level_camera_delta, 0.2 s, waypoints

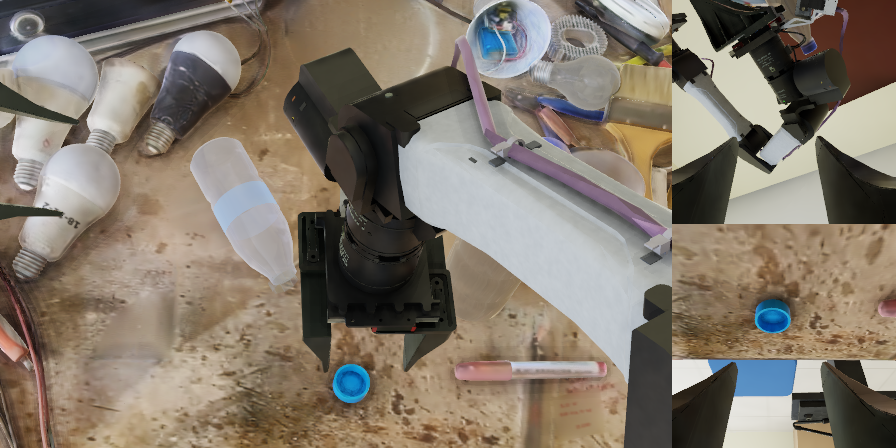R 91 635 253, 2 100 -1, 100 -2 5, 62. L -141 492 319, 93 36 9, 11 -50 86, 58. Camera 703, 9 86 50, 99 -10 0

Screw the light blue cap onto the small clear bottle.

R499500498500499500501 L500500500500500500499
